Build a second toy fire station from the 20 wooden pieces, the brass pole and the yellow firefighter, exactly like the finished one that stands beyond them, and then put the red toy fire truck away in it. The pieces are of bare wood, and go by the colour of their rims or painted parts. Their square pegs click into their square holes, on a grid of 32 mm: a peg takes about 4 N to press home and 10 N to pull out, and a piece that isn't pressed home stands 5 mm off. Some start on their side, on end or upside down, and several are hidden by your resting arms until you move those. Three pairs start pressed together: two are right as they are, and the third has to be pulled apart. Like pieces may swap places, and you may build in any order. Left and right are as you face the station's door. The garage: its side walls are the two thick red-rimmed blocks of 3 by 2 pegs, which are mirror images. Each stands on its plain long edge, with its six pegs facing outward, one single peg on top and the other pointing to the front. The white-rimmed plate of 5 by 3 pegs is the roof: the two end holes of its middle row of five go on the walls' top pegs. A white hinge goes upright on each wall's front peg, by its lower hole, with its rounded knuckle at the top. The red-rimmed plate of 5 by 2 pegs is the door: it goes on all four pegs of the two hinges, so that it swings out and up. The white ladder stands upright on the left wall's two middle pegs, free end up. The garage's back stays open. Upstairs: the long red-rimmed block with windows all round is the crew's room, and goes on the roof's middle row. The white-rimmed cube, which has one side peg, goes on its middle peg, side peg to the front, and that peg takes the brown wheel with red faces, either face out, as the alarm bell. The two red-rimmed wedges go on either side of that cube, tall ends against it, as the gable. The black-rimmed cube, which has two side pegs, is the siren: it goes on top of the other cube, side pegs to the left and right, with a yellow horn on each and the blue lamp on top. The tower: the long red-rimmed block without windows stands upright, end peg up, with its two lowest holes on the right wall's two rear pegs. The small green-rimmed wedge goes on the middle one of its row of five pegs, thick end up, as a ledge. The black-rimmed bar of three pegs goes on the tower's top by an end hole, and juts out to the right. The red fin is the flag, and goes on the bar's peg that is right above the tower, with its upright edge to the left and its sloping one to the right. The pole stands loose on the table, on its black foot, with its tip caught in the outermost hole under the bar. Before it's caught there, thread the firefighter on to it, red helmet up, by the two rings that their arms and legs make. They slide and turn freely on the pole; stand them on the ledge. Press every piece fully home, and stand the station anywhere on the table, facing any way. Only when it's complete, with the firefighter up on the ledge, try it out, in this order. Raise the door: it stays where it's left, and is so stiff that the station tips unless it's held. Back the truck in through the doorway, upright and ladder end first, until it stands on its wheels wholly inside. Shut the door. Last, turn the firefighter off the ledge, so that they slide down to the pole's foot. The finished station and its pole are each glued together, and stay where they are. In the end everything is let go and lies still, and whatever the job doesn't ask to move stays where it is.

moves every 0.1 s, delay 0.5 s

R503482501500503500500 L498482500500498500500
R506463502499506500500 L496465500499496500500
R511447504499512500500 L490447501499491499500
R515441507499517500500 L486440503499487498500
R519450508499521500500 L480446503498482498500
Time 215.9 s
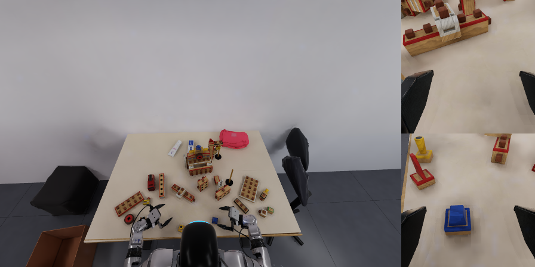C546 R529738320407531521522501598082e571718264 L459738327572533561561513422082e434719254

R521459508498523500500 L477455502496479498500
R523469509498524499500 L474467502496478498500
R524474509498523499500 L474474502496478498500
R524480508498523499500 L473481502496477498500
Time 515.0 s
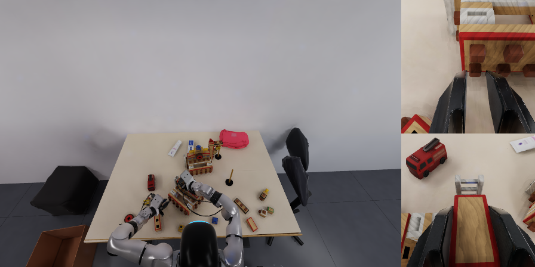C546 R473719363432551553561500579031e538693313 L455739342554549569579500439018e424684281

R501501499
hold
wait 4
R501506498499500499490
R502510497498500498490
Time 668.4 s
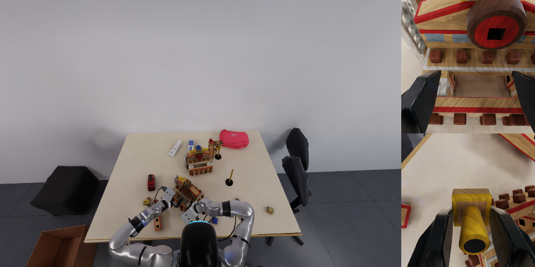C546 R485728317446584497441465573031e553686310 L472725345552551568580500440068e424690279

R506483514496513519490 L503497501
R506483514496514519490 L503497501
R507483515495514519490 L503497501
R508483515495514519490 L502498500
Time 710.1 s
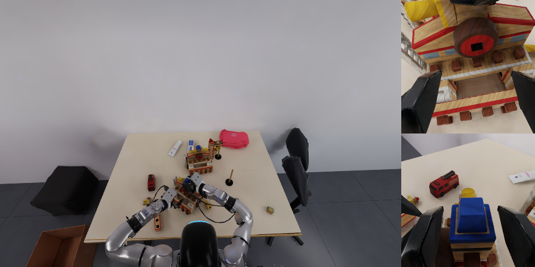C546 R482705357418527551553501585050e555696308 L475716340554555564571511430066e424683279

R512464491501500503500 L511504489497513513500
R509461494500501503500 L509505492497511511500
R511461496499502505500 L509504494498510511500
R515460498499503506500 L509504496498510510500
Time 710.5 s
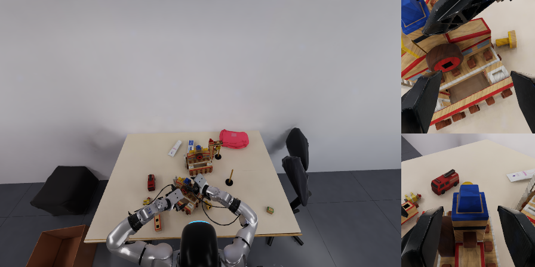C546 R487703354418527551553501585050e560695305 L482709334559563551550521416064e425680283

R519458499499504506500 L511504496498510510500
R512471499500503505500 L505505498498506507500
R515474501499504506500 L506504498498506508495
R521471503499506508500 L508504498499508508495
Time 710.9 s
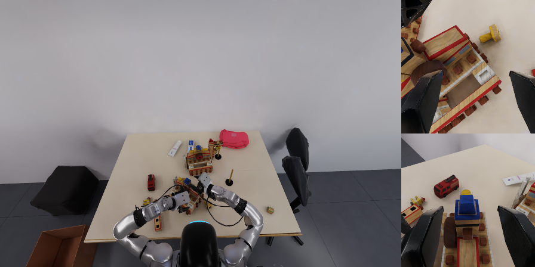C546 R492695351418526551553501585050e564691303 L487708330558570541533526409063e428680290

R528465505498508509500 L512503498500510510500
R532467505499509510500e508499491 L511505498499510510500
R535472505499510511500e508503491 L511504498499511510500
R538476506499511511500 L511505498499511510500
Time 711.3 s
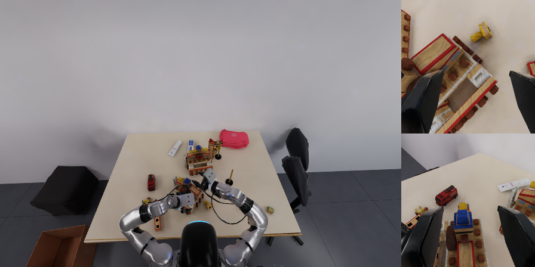C546 R497683350419523554556506583050e567685301 L491708329554577533518528406062e433679296

R540478504500512509500 L512505499500511510500
R542483503501513509500 L512506499500511511500
R543486502501513508500 L511506499499511511500
R526488501502508506500e504509494 L507504501499506507500
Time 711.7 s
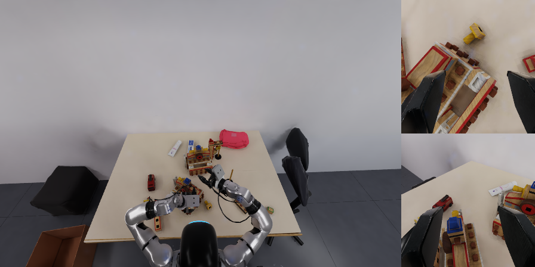C546 R507674352423518561563513577050e570682297 L496709327550582526502529404059e438676301

R527489498503508504500 L507504501500506507500
R534492498503511503500 L509505500500508508500
R544494497504514502500 L513505500501511509500
R527488496505509502500 L507505502500507507500
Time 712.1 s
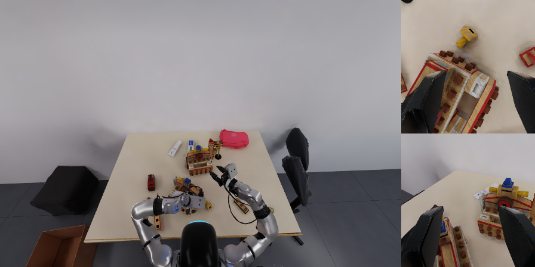C546 R521670354431512572572521566050e574684292 L501710326544588519484528405059e443673305

R526488492506508500500e504507489 L507505503500507507500
R531492489506509498500e504511488 L509506502500509508500
R541496488505512496500 L512507502501511509500
R535504485507510492500 L512509503501512510500
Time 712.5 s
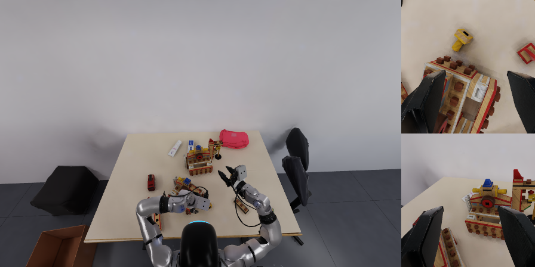C546 R531669354438510578578524558050e576686288 L503711325539591515474526407059e448671307

R527512481508507489500 L513511504501513511500
R519513482509505488500 L510510505501511510500
R510518488507503490500e496529492 L508511507502509510500
R503525493506501492500e493531493 L508514508502510510500
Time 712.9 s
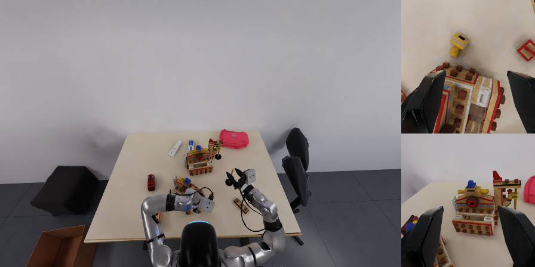C546 R541669351447508584583523550050e579689282 L507713325532594510462523411059e453669309

R500536495503500493500 L510515509502511510500
R500524497502500494500 L505509508502507506500
R499521499503500495500 L505514510502508507500
R498528500502500497500 L507523512501510510500
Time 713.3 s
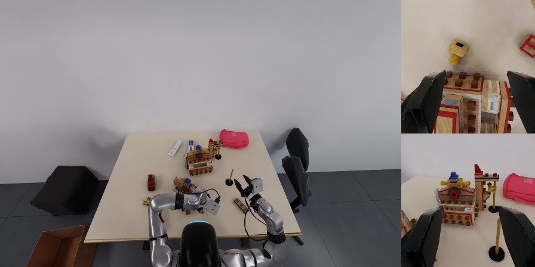C546 R551676345455508589589511544050e580698274 L512717325522597506444517419059e462668311

R498530500 L507523513501510510500
R498522501502499497500 L503523514502508509500
R498514501502499497500 L500522515502507507500
R498514501 L500522513502506507500
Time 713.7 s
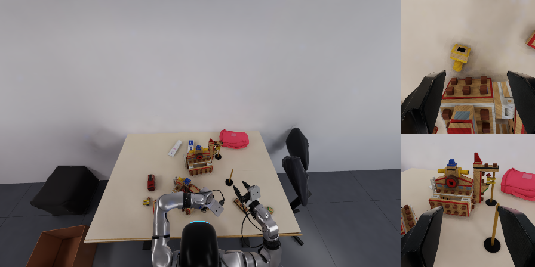C546 R551686343455509589589505545050e577708271 L516722327514599504434512426059e469670312

R498512501 L500518512502505506500
R498509501 L499512510502503504500
R498505500 L499510508502503503500
R499502500 L498508507502502503500
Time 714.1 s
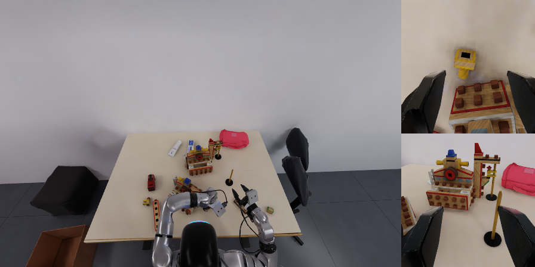C546 R551695343455508589589504545050e575713267 L518730330505600503424505435059e476674313

L499508506502502503500
L499508506501502503500
L499508506501502503500
L498507506501501503500
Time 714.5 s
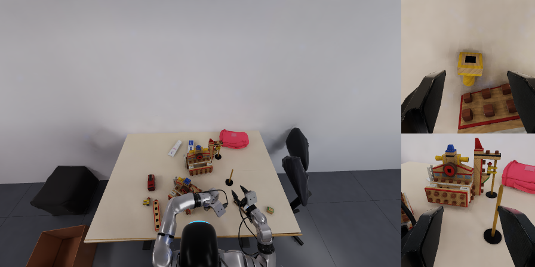C546 R551699343455508589589503545050e573715265 L519736332501600503420502440059e479679313

L498505505502501503500
L498503504
L498501503
L498500502
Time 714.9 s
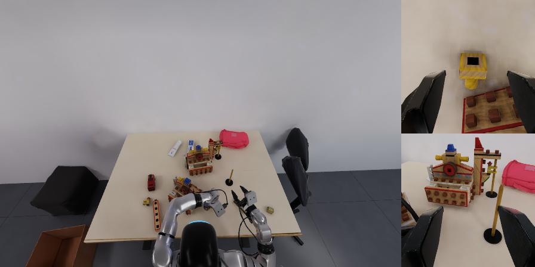C546 R551699343455508589589503545050e573715265 L519739334499600503419501442059e481681313

L498500502
L498500502
L498500502
L498500502
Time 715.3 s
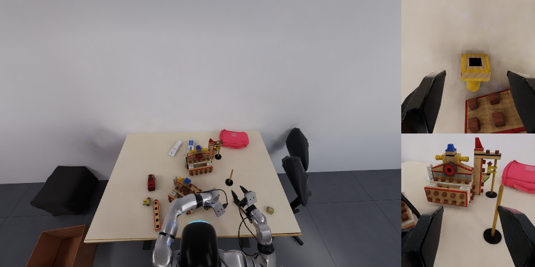C546 R551699343455508589589502545050e573715265 L519741334498600503418500443059e482682313

L498500502
L498500502
L498500502
hold
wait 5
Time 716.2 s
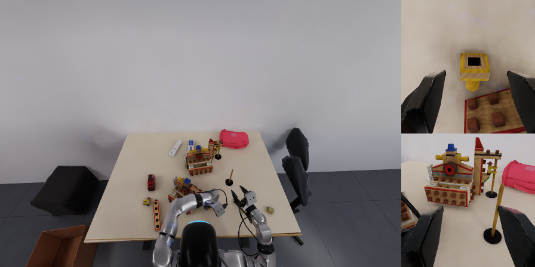C546 R551699343454508589589502546050e573715265 L519741334497600503418500443059e482682313

hold
hold
L501507500
L500514501
L500518501
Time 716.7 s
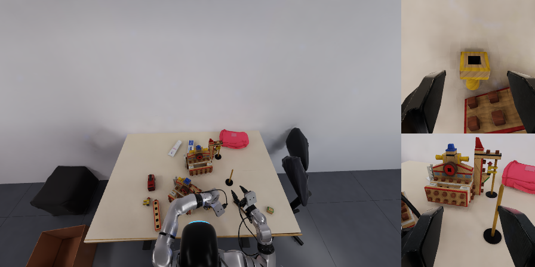C546 R551699343454508589589502546050e573715265 L519741335497600504418499443059e482683312

L499517502
L499515501
L499513501
L499510501
L499508501
L499505500
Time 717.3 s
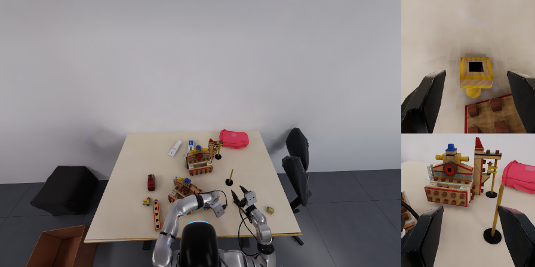C546 R551699343454508589589502546050e573715265 L519745335496600504418499443059e483685312

L500503499
L500502499500500500460
L500502499500499500460
L499502499500500500460
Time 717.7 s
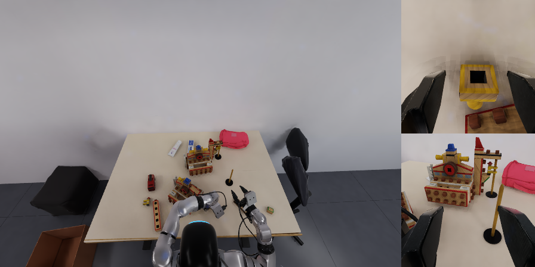C546 R551699343454508589589502546050e573715265 L519749335496600504418499443059e484688312

L499502498499500500470
L500502498499500500470
L500501498499500500470
L499498498
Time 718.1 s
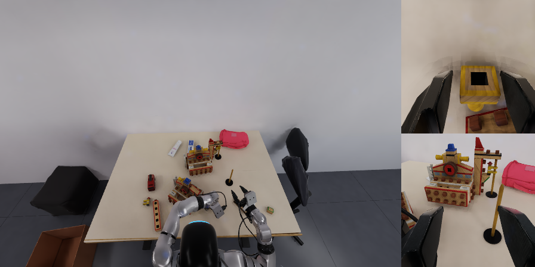C546 R551699343454508589589502546050e573715265 L519750336496600505418500443038e484688312

L499496498
L500491498
L500487498
L500484498
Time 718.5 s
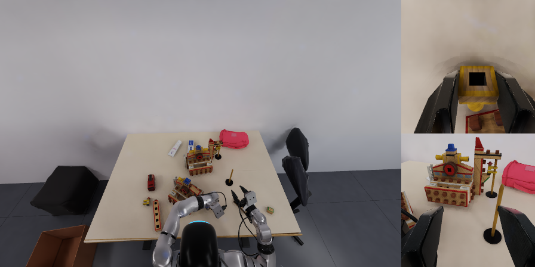C546 R551699343454508589589502546050e573715265 L519750336496600505418500443031e484688312

L501483497
L501489497
L501495497
L500499497
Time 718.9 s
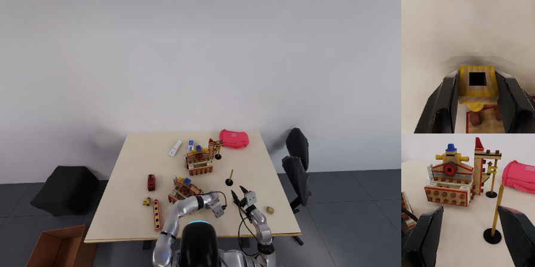C546 R551699343454508589589502546050e573715265 L518748336496600506418500443031e483687312

L500499498
L500499498
L500499498
L501499498
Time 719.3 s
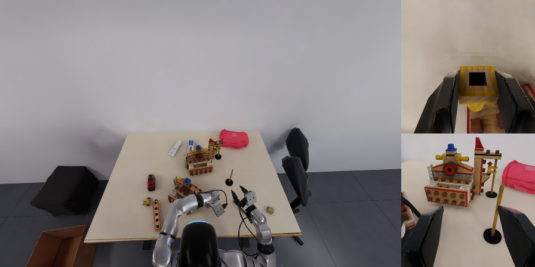C546 R551699343454508589589502546050e573715265 L519743336496600506417500444031e483683312

L501499498
hold
hold
hold
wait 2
